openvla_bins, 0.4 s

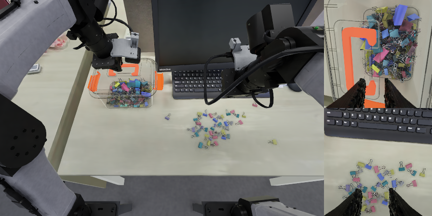R 196 -54 460, -3 11 99, 100 -8 4, 30. L -142 -136 515, 17 27 95, 0 96 -27, 22. Camera 564, -1 -50 -86

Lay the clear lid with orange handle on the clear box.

128 128 128 128 128 128 80 128 128 129 127 128 128 57
